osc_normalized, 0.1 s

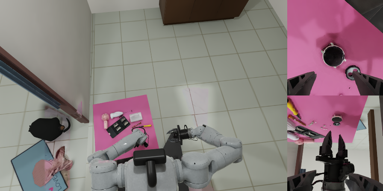R 231 -175 207, 0 91 -42, -100 1 1, 44. L 227 47 75, 0 -1 -100, -70 71 0, 48. Camera 23 14 1504, 40 -2 -92, -8 -100 -2

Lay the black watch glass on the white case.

[0.000, 0.000, 0.000, 0.000, 0.000, 0.000, -0.12, 0.011, 0.001, 0.006, 0.002, -0.003, 0.007, -0.22]
